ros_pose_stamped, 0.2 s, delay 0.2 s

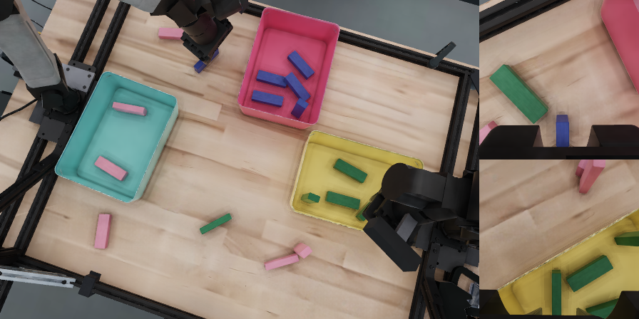R -14 -278 70, -28 20 -94, 48 88 5, 41. L 201 191 19, 27 -13 -96, -41 -91 1, 12. Camera -119 1 710, 16 5 -99, 31 -95 0
right_pose: {position: {x: -0.0137, y: -0.2778, z: 0.0701}, orientation: {x: -0.238, y: -0.956, z: -0.065, w: 0.160}}
right_gripper: {position: 0.0407}
left_pose: {position: {x: 0.2012, y: 0.1910, z: 0.0192}, orientation: {x: 0.968, y: -0.204, z: 0.145, w: 0.035}}
left_gripper: {position: 0.0119}

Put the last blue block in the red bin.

right_pose: {position: {x: -0.0470, y: -0.2396, z: 0.1329}, orientation: {x: -0.273, y: -0.922, z: -0.119, w: 0.247}}
right_gripper: {position: 0.0447}
left_pose: {position: {x: 0.2008, y: 0.1792, z: 0.0771}, orientation: {x: 0.959, y: -0.225, z: 0.161, w: 0.053}}
left_gripper: {position: 0.0000}
